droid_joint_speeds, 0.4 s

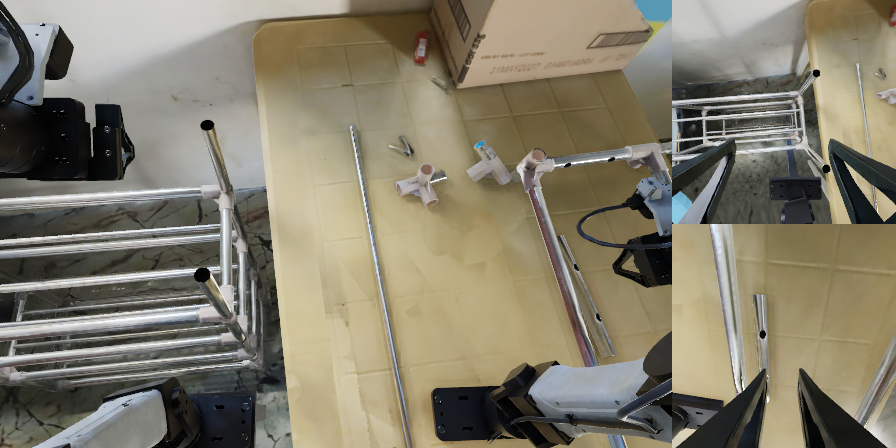R joints -51 91 63 -60 -9 -62, 193 -432 92, 14 6 -99, 19 -98 -4, 33. L joints 12 76 97 -85 5 12, 268 272 309, 44 0 -90, -1 -100 -1, 98. Camera 22 23 686, 38 -3 -92, -4 -100 2

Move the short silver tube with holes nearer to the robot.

[-0.03, 0.00, -0.11, 0.01, -0.05, -0.02, 0.65, 0.00, 0.00, 0.00, 0.00, 0.00, 0.00, 0.00]
